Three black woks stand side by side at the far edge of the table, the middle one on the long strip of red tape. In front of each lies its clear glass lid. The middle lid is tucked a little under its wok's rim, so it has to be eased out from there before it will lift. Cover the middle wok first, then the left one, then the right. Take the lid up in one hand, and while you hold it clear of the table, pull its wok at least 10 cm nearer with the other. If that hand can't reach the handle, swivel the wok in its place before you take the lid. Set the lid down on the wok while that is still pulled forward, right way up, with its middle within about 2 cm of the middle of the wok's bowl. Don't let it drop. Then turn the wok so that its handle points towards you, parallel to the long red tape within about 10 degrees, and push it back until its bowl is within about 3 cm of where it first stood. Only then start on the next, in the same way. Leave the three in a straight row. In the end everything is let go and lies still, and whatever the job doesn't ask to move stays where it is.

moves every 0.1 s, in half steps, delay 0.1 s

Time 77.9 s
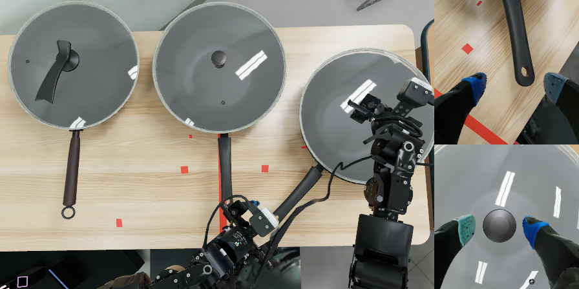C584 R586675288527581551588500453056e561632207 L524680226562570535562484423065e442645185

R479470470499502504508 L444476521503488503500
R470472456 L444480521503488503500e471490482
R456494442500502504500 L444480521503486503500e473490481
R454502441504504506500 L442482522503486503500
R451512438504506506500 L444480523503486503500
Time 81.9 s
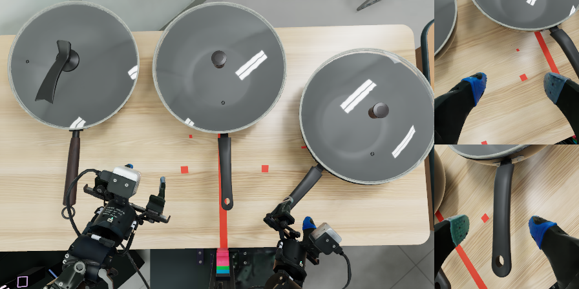C584 R541679233528564571570537439066e532634142 L460659251525571566594499465065e413623174

hold
R499516504
R498534510
R497546518500498500500
R499544525e512524530
R500534522e518520526
R500520517
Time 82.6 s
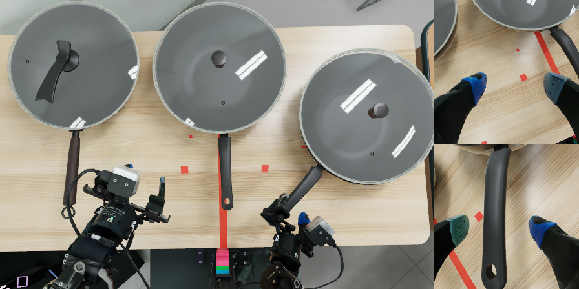C584 R540688234527565571570537439066e533636146 L460659251525571566594499465065e413623174

R498508510502500501460
R499502508502500501460
R502498507502500501460
R502498505500500500467
R504500501500502500476
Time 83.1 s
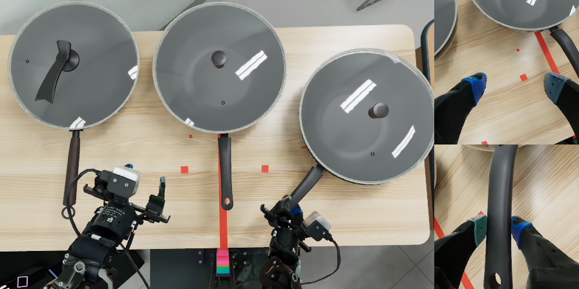C584 R539690236526565572571538441025e534638148 L460659251525571566594499465065e413623174

R504500500500502500476
R504500500500502500476
R511500494500496500490
R518500488500492500490
R539500472499482497490
R555500459499474497490
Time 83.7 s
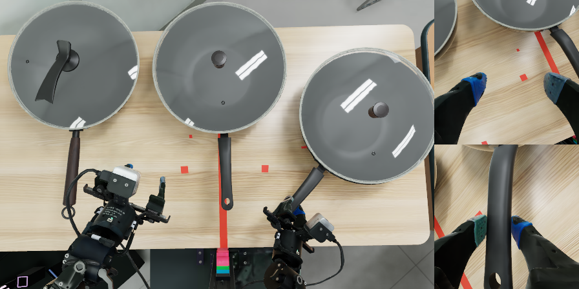C584 R541690235522564573573539443025e538636146 L460659251525571566594499465065e413623174

R563502454497470497490e585454465
R565502455497470497490e581452474
R566502459498470495490
R566500464500470496490
R567502466499468497490
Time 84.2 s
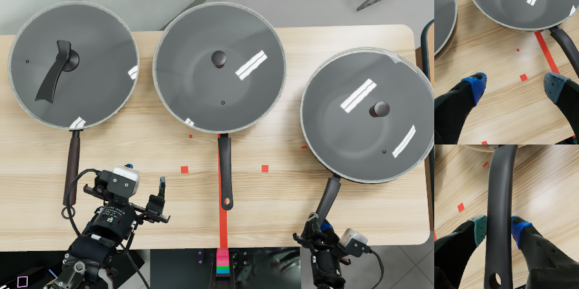C584 R555689226504564577584539463025e555626140 L460659251525571566594499465065e413623174

R570502470497468497490
R570502474497468497490
R572502477497468497490
R575504480497468497490
R574506482497468497490
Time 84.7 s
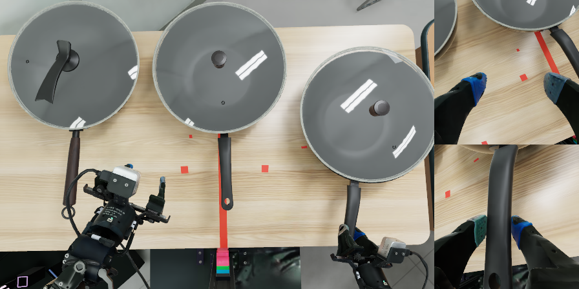C584 R572689220484563576591539486025e569618143 L460659251525571566594499465065e413623174

R566502485497472497490
R558496490499476497490
R538482496503484497490
R523470501507492498490e528466515
R508474518506496500490e529470520
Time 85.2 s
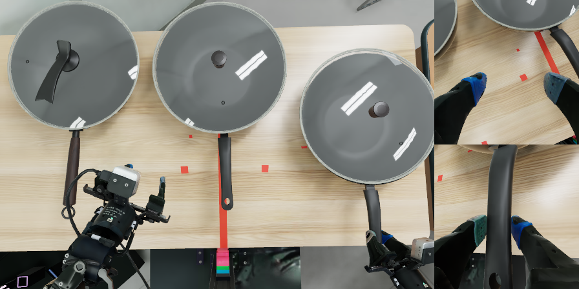C584 R585688218472565571593537503025e577615150 L460659251525571566594499465065e413623174

R499484536506496502490
R494490554506498502490
R494482575510498502490
R493476588512498503490
R495478588512500503490e511516543
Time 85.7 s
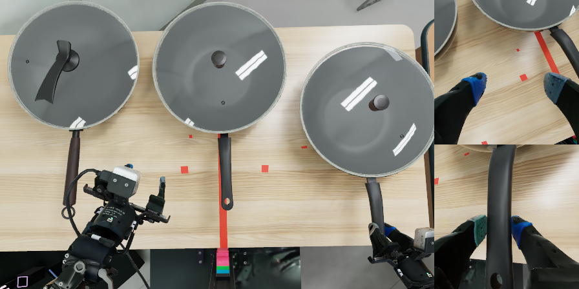C584 R586688224472567569593536503025e581614156 L460659251525571566594499465065e413623174

R495478588510500502490e508518544
R496478587509498504490
R496478587509498504490
R496478587512500503490
R494478581512500503490
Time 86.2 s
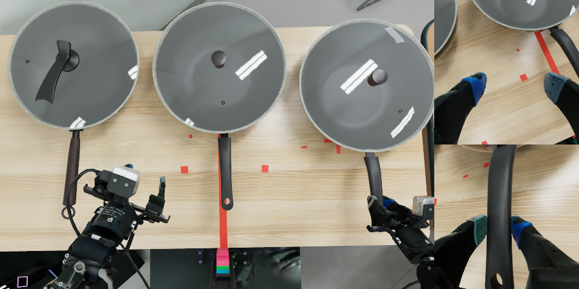C584 R586688240472567569593536504025e582619165 L460659251525571566594499465065e413623174

R495478573509500504490
R495478556509500504490
R495480545510500502490
R495482539510498502490
R496486531507498503490
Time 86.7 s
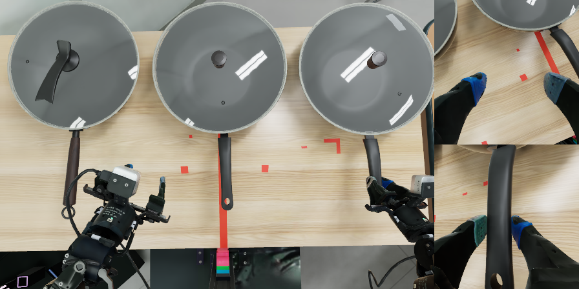C584 R586688250472566570593536503025e580623172 L460659251525571566594499465065e413623174

R496490522507498503490
R494496515506498502490
R493500512
R492502510503500503490
R492500510
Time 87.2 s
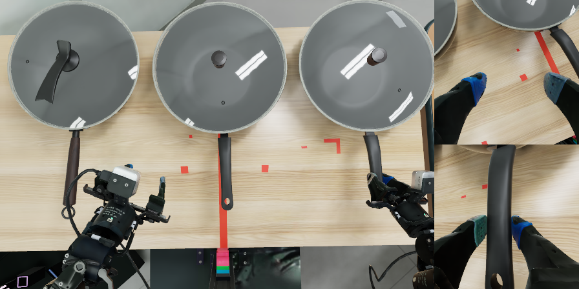C584 R587689251471566570593536504025e580625174 L460659251525571566594499465065e413623174

R493502508
R493506506502498501490
R493502506
R493500508
R491500505
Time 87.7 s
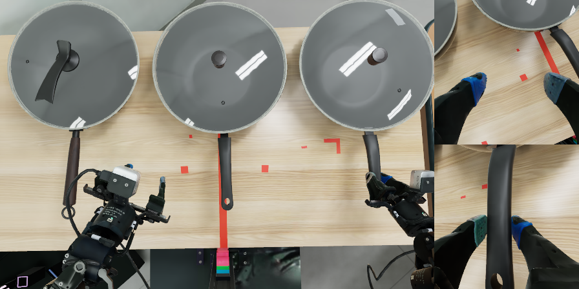C584 R587690252471566570593537504025e579626175 L460659251525571566594499465065e413623174

R491498505
R491498505
R494500504
R494500504
R494500504
R494500504
R494500504
R491500505
R491500505
R493500506
R494500504
R492498503
R495500502
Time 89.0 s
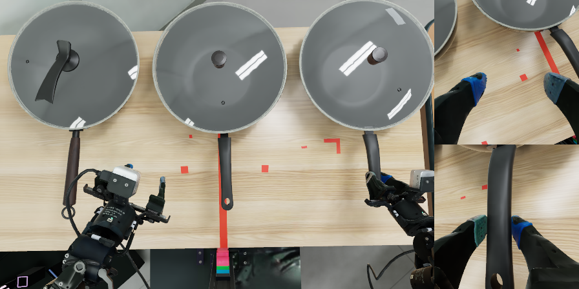C584 R587690252471565570593537504025e579626175 L460659251525571566594499465065e413623174

R495500502
R496500500
R496500500
R496500500500500500522
R496500500500500500522
R496500499499498502519
R500502496
hold
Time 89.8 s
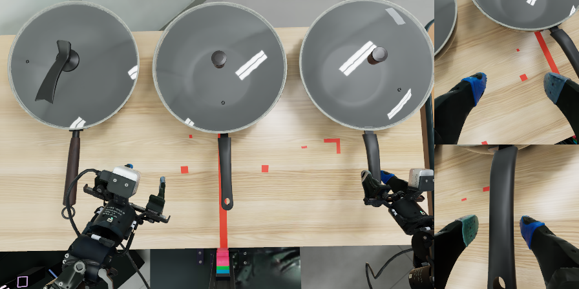C584 R586689253471565571593537504046e579626175 L460659251525571566594499465065e413623174

hold
hold
R506486496500500500520
R511472494500500500520
R514458486498498499511
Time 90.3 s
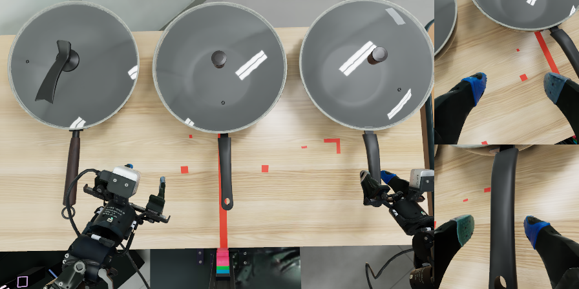C584 R586688253471564571592538504060e580625174 L460659251525571566594499465065e413623174

R515450482
R509448478
R499448474
R488450471e503474454
R483450472e494488450
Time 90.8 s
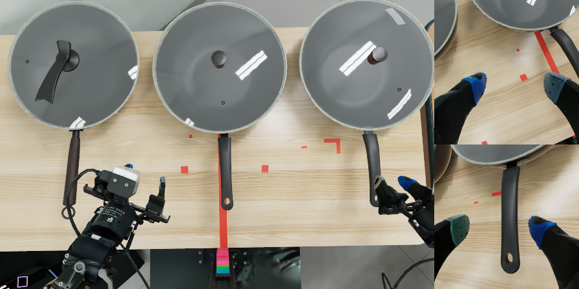C584 R588674249471564571593537505066e584615168 L460659251525571566594499465065e413623174

R485456477
R488464480
R492482486e491504479
R495496491e489512489
R498502495
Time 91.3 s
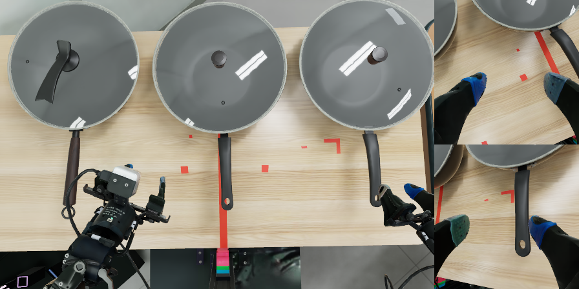C584 R586666245470564571593537505066e583613160 L460659251525571566594499465065e413623174

hold
hold
hold
hold
hold
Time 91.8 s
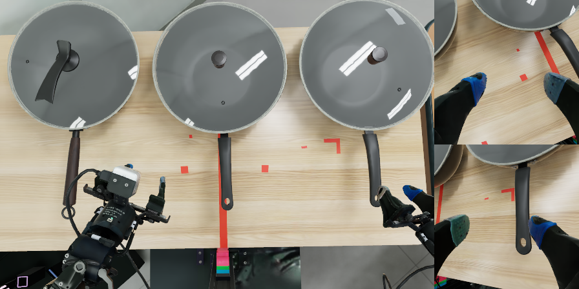C584 R586666245470564570593538505066e583614160 L460659251525571566594499465065e413623174

hold
hold
hold
hold
hold
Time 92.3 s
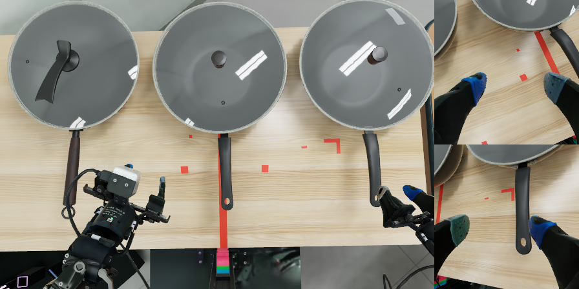C584 R586666245470565570593537505066e583614160 L460659251525571566594499465065e413623174

hold
hold
hold
hold
hold
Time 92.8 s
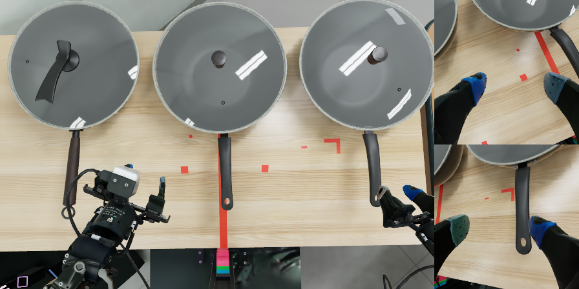C584 R586666245470565570593537505066e583614160 L460659251525571566594499465065e413623174

hold
hold
hold
hold
hold
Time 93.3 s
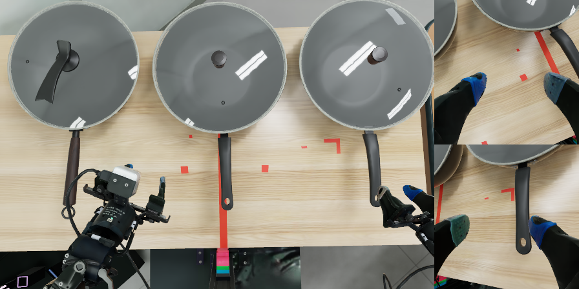C584 R586666245470565570593537505066e583614160 L460659251525571566594499465065e413623174

done
